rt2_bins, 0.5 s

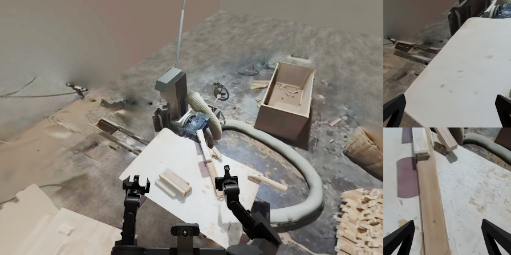R 435 -200 117, 71 4 -70, 7 -100 1, 77. L 434 300 118, 94 9 -33, 1 -97 -23, 99. Camera -57 -37 1117, 66 2 -75, 1 -100 -2

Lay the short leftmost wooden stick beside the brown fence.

0 126 173 136 119 173 151 100 121 157 136 152 129 128 2
